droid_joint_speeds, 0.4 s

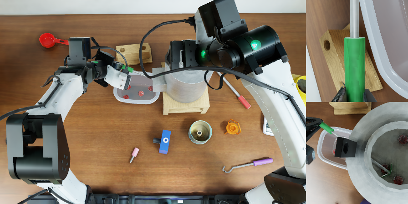R joints 26 99 113 -73 -9 22, 360 -44 324, 39 37 -85, 19 -93 -32, 95. L joints -1 104 67 -16 29 110, 447 161 122, 51 -50 -71, -67 28 -68, 15. Camera 30 33 898, 35 1 -94, 1 -100 -1

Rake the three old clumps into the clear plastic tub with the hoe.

[0.00, 0.00, 0.00, 0.00, 0.00, 0.00, 0.01, 0.00, 0.00, 0.00, -0.01, 0.00, 0.00, 1.00]
